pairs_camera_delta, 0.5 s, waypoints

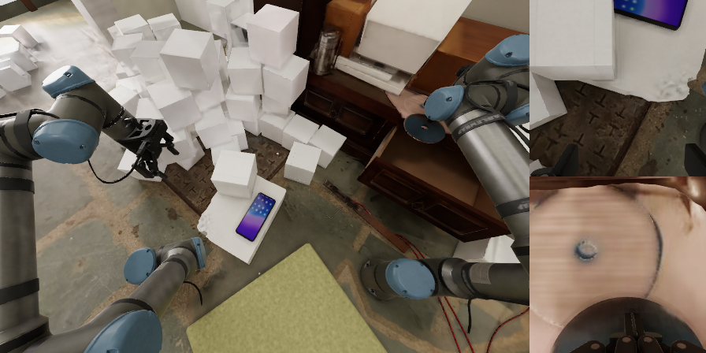R 634 -220 727, 24 20 95, 78 54 -31, 0. L -307 -36 631, 28 50 82, -19 87 -46, 87. Camera 923, -3 -47 -88

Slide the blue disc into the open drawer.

R: position x=+5 y=+29 z=-13 rotation rx=-0.3 ry=+0.1 rz=+0.0 | L: position x=+0 y=+0 z=+0 rotation rx=+0.0 ry=-0.1 rz=+0.0 grip=+1
